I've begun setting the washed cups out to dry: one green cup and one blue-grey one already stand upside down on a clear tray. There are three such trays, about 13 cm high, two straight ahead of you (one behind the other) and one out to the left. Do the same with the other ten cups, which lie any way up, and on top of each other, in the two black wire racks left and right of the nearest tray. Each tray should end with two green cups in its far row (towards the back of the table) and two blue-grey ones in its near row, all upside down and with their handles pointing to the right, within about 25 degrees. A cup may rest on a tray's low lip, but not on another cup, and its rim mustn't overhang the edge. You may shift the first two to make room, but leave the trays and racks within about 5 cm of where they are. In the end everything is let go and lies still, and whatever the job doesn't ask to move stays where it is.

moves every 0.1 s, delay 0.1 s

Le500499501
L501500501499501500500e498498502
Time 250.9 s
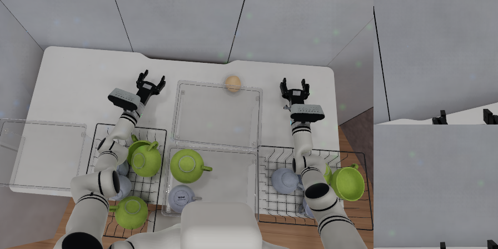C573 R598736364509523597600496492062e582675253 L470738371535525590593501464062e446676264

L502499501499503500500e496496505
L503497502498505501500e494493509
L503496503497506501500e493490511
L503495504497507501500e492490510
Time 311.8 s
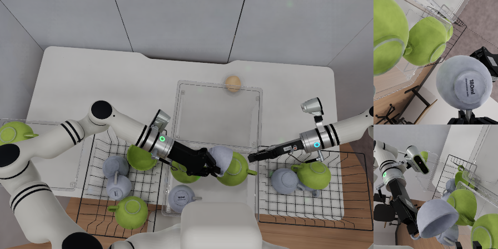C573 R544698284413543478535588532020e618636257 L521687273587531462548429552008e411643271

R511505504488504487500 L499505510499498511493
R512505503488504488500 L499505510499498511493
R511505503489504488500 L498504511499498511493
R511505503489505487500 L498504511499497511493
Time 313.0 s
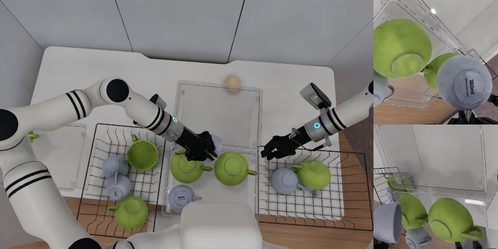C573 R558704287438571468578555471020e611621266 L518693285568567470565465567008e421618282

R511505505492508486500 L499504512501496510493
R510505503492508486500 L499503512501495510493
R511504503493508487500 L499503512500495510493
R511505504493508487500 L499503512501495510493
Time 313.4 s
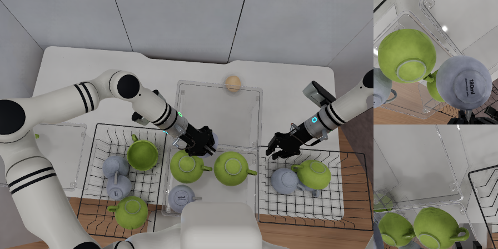C573 R561706288447578466582536456020e608618268 L518694289560575473564474572008e426612284

R511505504493509486500 L499504511501495510493
R510505503494509486500 L500503511501495510493
R510505503495509486500 L500503512501495510493
R511505502495509486500 L500503511501495510493
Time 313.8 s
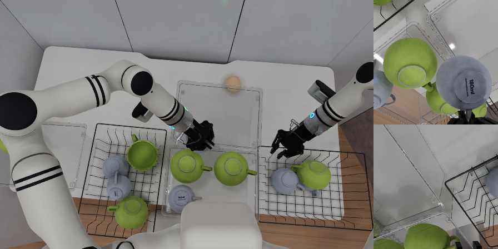C573 R566708289459584464578512439020e603615271 L517696294550584478560485579008e434605285

R511505503495509486500 L500504511502495510493
R510505503495509486500 L500504511502495509493
R510504503496509486500 L499503511501494509493
R510504503497510486500 L499503511502494510493
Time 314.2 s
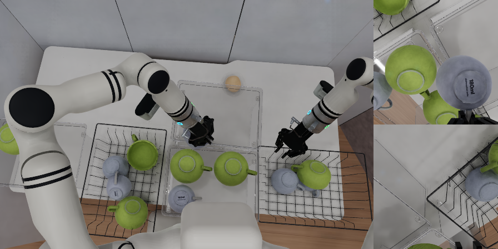C573 R570710290470588463570494429020e599613273 L516697297541590482555492583008e441601286

R511505504497510486500 L500503511502495510493
R511505503497510486500 L500503511502495509493
R511505503498510485500 L499504512503494509493
R510505503498510486500 L499504511503494509493
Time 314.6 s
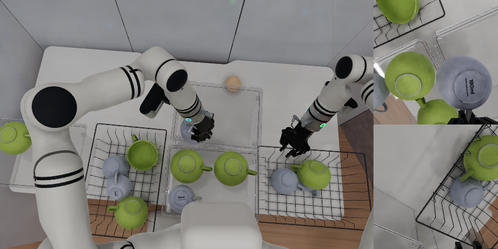C573 R575712291482591462553477418020e595612275 L515699302529595487547497588008e450598286

R509505503499509487500 L500503511502494509493
R511505503499510486500 L500503511502494509493
R511504503500510485500 L500504511503494509493
R511504504500510485500 L499505511504494509493
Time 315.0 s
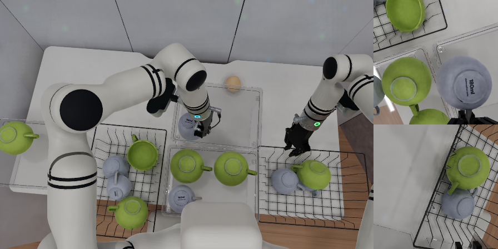C573 R579714292494592462532466412020e589611276 L515700306518598492537501593008e460597285

R510504504501510486500 L499505511504493509493
R511505503501510486500 L499508511503493509493
R511505503502510485500 L499511511503494509493
R510505504502510486500 L499516508503496507493
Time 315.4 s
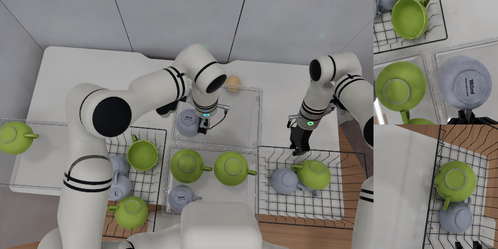C573 R584716293509592463505463407020e583611278 L514704310505600497526501597008e470599284

R508504503502508488500 L500518505502498504493
R507503502502506491500 L500514504502498503493
R505502502501503493500 L499512504
R506502501501503494500 L499510503
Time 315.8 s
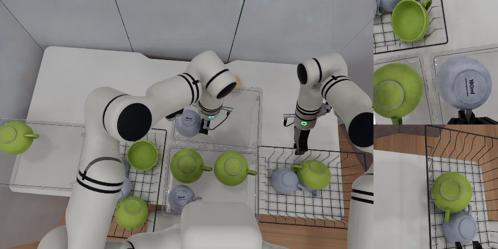C573 R587717294517592464491465407020e579612279 L514709311501600499523501597008e475603284

R505502502501503495500 L500509502
R505501502501502496500 L499509502
R504501502501502496500 L499508502
R505501501501503495500 L499508503
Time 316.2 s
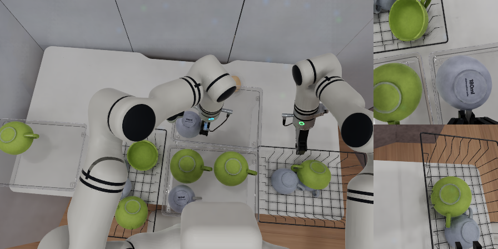C573 R588718294521591464484467407020e576613280 L514713312500600500523500597008e476605284

R504501501501503495500 L499508503
R503500501 L499505502
R502500502 L499502502
R503500501 L499501502
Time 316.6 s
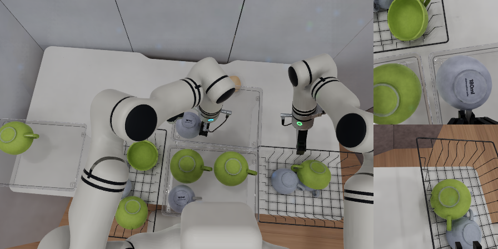C573 R588718294524590464480468407020e575614280 L514715312500600500523500597008e476606285

R503500501 L499501502
R503500500 L499501502
R503500501 L499500502
R503500501 L499500502
R503500500 L499501502
R503500500 L499501502
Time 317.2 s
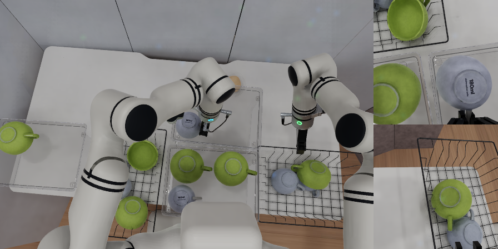C573 R588718295524590464480468407020e575614280 L514715312500600500523500597008e476606285

R503500500 L499500502
R503499501 L499500502
R503500500 L499500502
R503500500 L499500502
R503500501 L499500502
R503499501 L499500502
R503499501
R503500500
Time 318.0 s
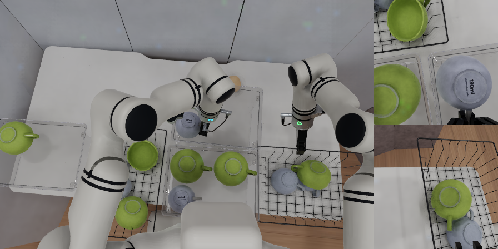C573 R588718294524590464480468407020e575613280 L513715312500600500523500597008e476606285

R503500500
R503500501
R503499501
R503499501
R503500500
R503500500
R501512496507499500486 L500502501
R499525491515499499486 L500504501
R497527488518499500493 L500505500
R496526490518498501500 L499505500
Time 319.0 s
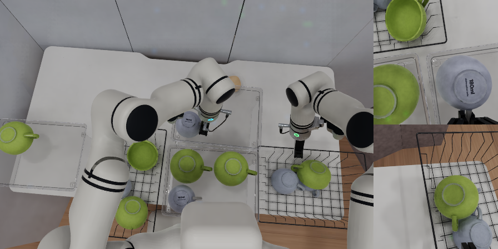C573 R588727291525595480478485403002e574607278 L514716312500600500523500597008e476607285

R495529490517498501500 L499505500
R494532490515497501500 L499505500
R492522492508496501500 L499503499
R492522494502495501500 L499503500
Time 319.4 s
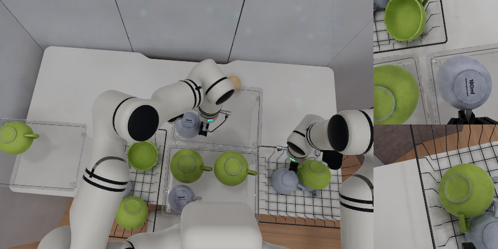C573 R587738287524597500478505403002e564607278 L513717313500600500523500597008e477608285

R499528499503497500500 L499504499
R501533496 L499505499
R498533495 L499505499
R499519493 L499505499
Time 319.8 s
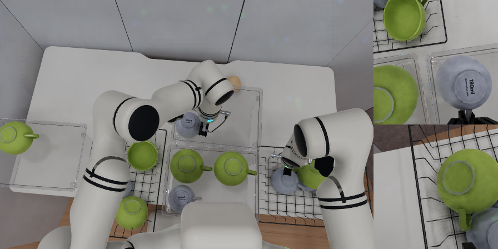C573 R587748288524597504480508402002e556615279 L513718313500600500523500597008e477608285

R498507489 L500505500
R497501489 L500505500
R496500490 L499505499
R497500489 L499504499
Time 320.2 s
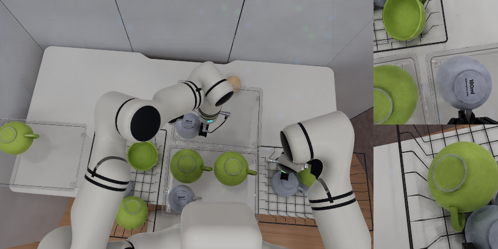C573 R586751284524597503480508402002e552619278 L513720313500600500523499597008e477609285

R497500489 L499504499
R501493498 L500504499
R505486507 L499504499
R509482511500500500527 L499504499
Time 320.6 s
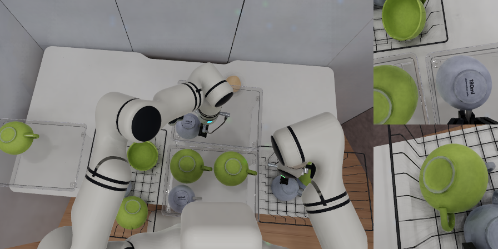C573 R586749281524597503481507402002e549618277 L513721313500600500523500597008e477610285

R510483508500501500527 L499503499
R510486505501501500517 L500503499
R508489503 L500502500
R507491503 L499502499
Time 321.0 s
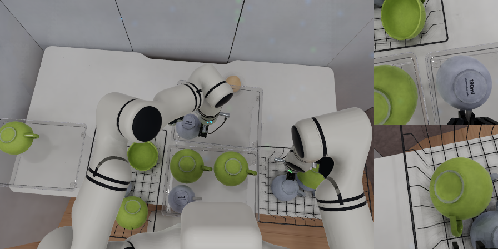C573 R589743284524597503480508402029e555612278 L514722313500600501523499597008e477611285

R506492504 L499502499
R506493502 L499502499
R505494502 L499502499
R505494502
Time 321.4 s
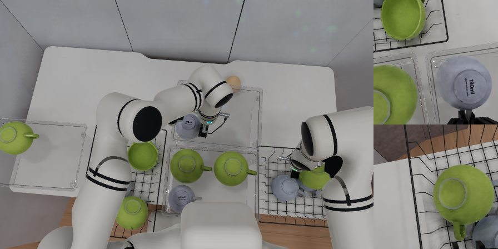C573 R591741285524597503480508402029e558609278 L513722313500600500523500597008e478611286

R505494502
R503497501
R501499500
hold
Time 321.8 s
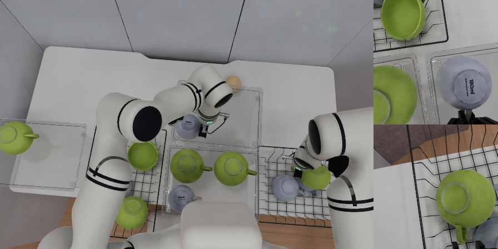C573 R593739285524597503480508402029e560607278 L513722313500600500523500597008e477611286

hold
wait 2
R502511500499499499500 L500500500500500500516
R505523500498499498500 L500500500500500500516
R506525498 L500500500500500500513
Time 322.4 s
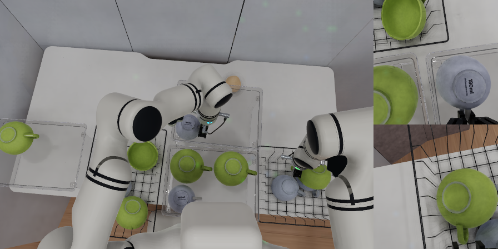C573 R594743286525597503481508402029e560610279 L513723313500600500523500597019e477611286

R505522496
R504516498 L500487500
R502511499 L500476500
R502508500 L502473502
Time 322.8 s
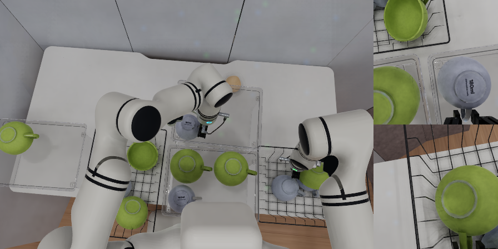C573 R595749285526597502481507402029e560618280 L513718312500600500523500597022e477609285

R502506499 L502478501
R502504499 L501482501
R501502500 L501485501
R501502500 L502488500
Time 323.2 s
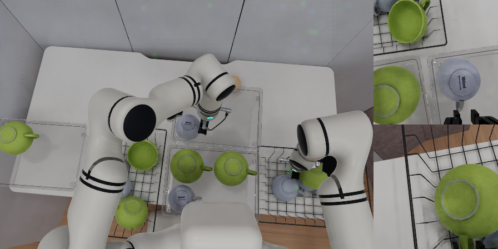C573 R595751285526597502481507402029e560619280 L513711313500600500523500597022e476604284

L502490500
L501491500
R501502501 L501491500
R501502501 L502491500
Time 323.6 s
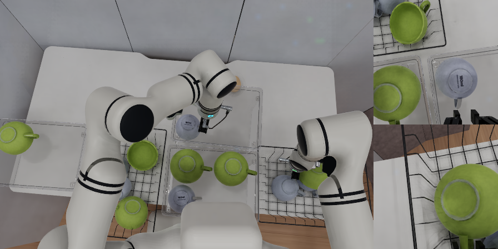C573 R595751285526597502481507402029e560620280 L513709313500600500523500597022e475602284

L502492500
R500501499500500500471 L502494501
R500501499500500500471 L501497501
R500500500500500500478 L501498501
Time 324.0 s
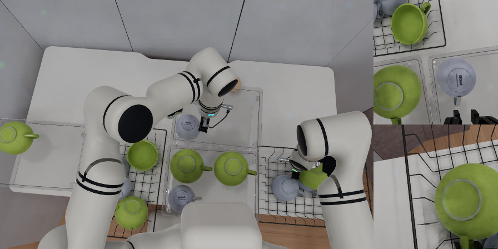C573 R596752285526597502481507402023e560620280 L513707312500600500523500597022e475601283

R499500500500500500478 L501498500
R499500500500500500478 L502498500
L502498500
L502499501
L501499500
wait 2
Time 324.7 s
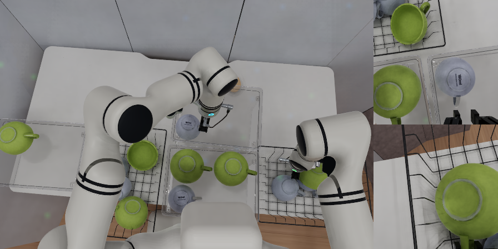C573 R596752285526597502482507402022e560620280 L513706312500600500523500597022e475601283

L501498501
L501498501
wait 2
R500496499
R500492498
R501489497
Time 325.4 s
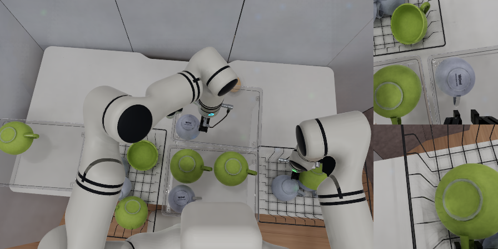C573 R595750284525597501481506402021e559619280 L513706313500600500523500597022e475601283

R502487497501500500480
R501485497501500500481
R500485498500500500486
R501483500500500499488
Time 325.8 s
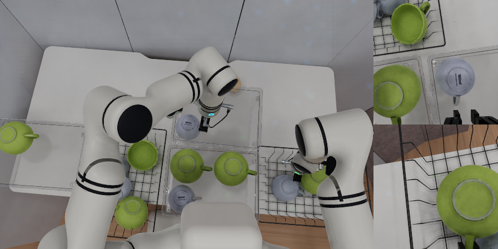C573 R595746283525597502481507402013e558615279 L513706313500600500523500597022e475601283

R502482499500500499489
R502479499500500499489
R502477501
R502475503
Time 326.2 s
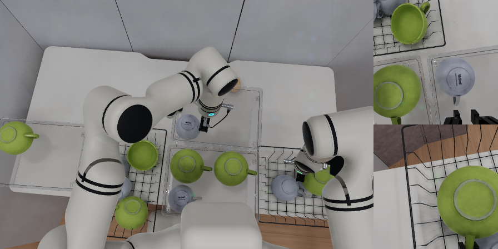C573 R595739282526597501481506402012e558608278 L513706313500600500523500597022e475601283

R502475503
R502484502
R502494502
R502499500
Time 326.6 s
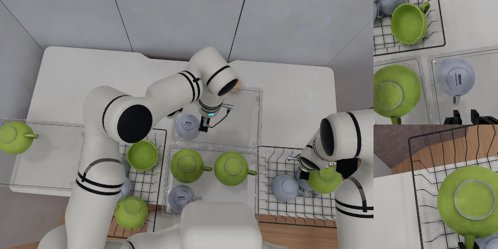C573 R595732283526597502481507402012e561599275 L513706313500600500523500597022e475600283

R502499499
R502499499
R502499500
R502499500
R502499500
R497487507500495501490 L497500497500496497510
R493474514500490501490 L493499494501492493510
R495475515501493501490 L491499496500493494506
R491482519500489501490 L489499496500492494500
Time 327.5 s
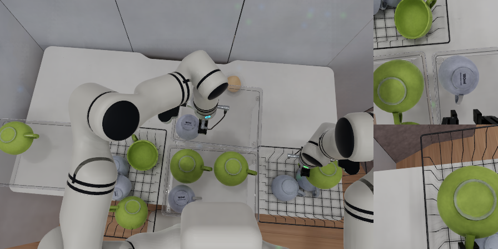C573 R592725286524597504490506401012e565593273 L512705311507600501515498599031e468596283

R486486524499483501490 L489499493501489492500
R486487528501482502490 L486499491500489492500
R491489523500483501490 L486498492500489491500
R493492519500482501490 L485499493500488491500
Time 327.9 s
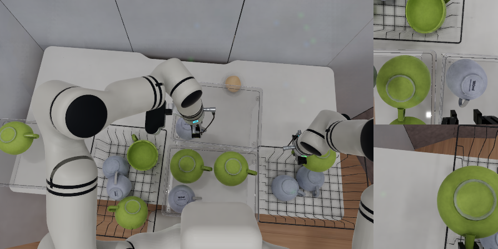C573 R586720294520598508514505401012e571589271 L508705308517599503501497600031e459591282

R493493519501482501490 L484499492500488491500
R494494515500482501490 L483499492500488491500
R494494515500482501490 L482499492499488492500
R498495513500483501490 L480499491499489491500
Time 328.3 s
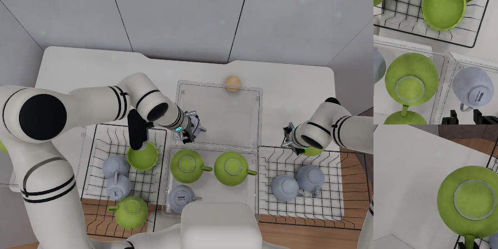C573 R581718302515598513542506409012e576588270 L502704305529596507484498599031e447587279

R497496512500482501490 L478499491499488491500
R498496511501483501490 L474499490498488492500
R498496511501483501490 L474499490497488491500
R497496510501482500490 L472499490496487491500
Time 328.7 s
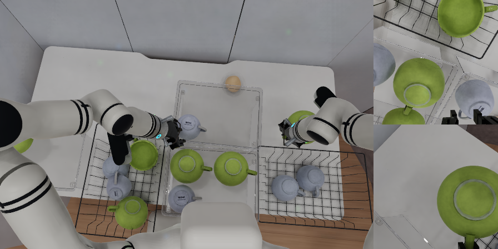C573 R578716306509598517566507425012e583588269 L494703301539591511469502595031e433586274

R498496511501482500490 L470499490496486492500
R498496510500482500490 L466499489496487492500
R499496510501483501490 L464499488495487492500
R503498505500492500490 L474502492495490496500
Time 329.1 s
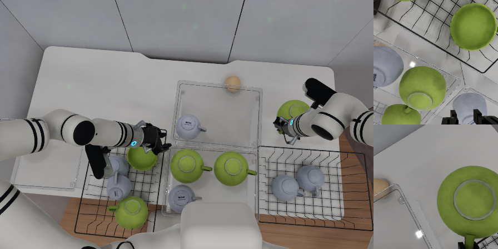C573 R574714310503598519585508448012e589590268 L483702298549586514455511589031e417589265

R502498505500492500490 L475502491494491498500
R498497507501485500490 L471498488494490497500
R500498506501490500490 L474500491495491498500
R502498506500490499490 L474500490493491499500
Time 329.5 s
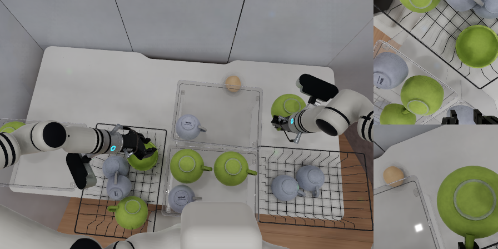C573 R573713312499598520593508463012e594591267 L472701294551585514445520581031e408590256

R497496509500484500490 L471498487491490499500
R497495510501483500490 L469498486490489501500
R501497508501484499490 L472498487489489502500
R498496508500483500490 L477498488489490503500
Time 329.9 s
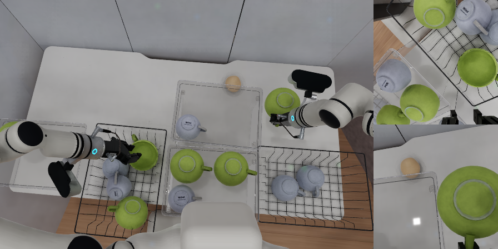C573 R570712315495598520599508488012e597594266 L461701288549586509434530569031e406588249

R497495509500483500490 L482499490490491504500
R499496509500483499490 L487500492490493506500
R498496508501482499490 L489501493490494507500
R496496508501483499490 L492502495491495507500
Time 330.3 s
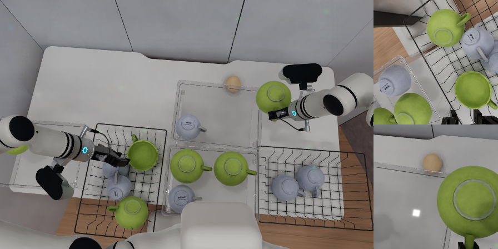C573 R567709319490598518598507517012e600598267 L454700284542591502423535554031e408586249

R497497508500483498490 L493504496491494507500
R496496509500482498490 L494505497491494507500
R496496508500482499490 L493506497490495507500
R496497507500483499490 L493507498490495507500
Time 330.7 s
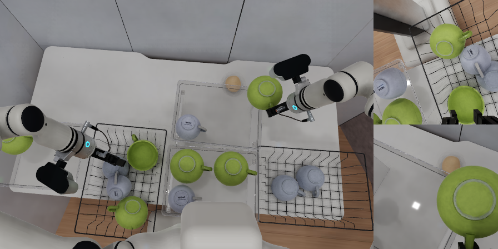C573 R565707323487598516590505544012e600601268 L451702283533594493414533540031e410586254

R496497507500483498490 L494508500491494508500
R495497507499482497490 L494509500491494509500
R494497508499482498490 L494509500491494508500
R493496508500482498490 L493510501491494508500
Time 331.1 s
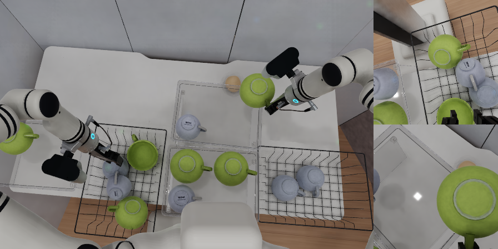C573 R563705325486598512574503567012e597605271 L448705283523596483407527526031e415589262

R494497507500482498490 L492512502491494509500
R494497507500481498490 L492513503491494509500
R494497508500482497490 L492513503491494509500
R494502507499482497490 L491513503491493509500
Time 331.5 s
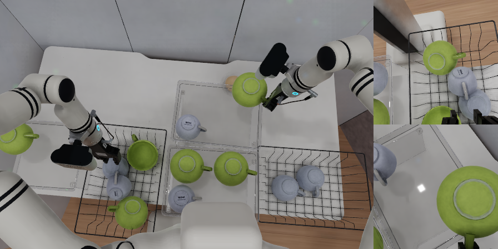C573 R561703329487599507550500587012e591610275 L443710284512595471402516511031e421594273

R494506507499481497490 L491513503491493509500
R496514503499490498490 L494510502493496507500
R497517501500497500490 L497507500495498505500
R500517500 L497505499497498503500
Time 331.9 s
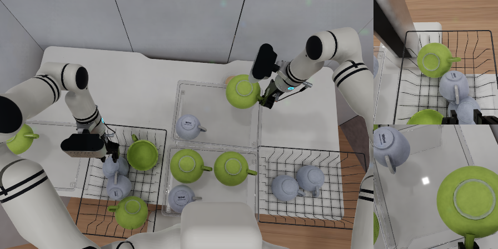C573 R558707331488599505534500594012e585614278 L441714285505593463400507502031e427600280

R503514500 L497504500498498502500
R502511499 L497504500498498502500
R503509500500499499490 L498504499498499502500
R503509500 L498503498498499502500
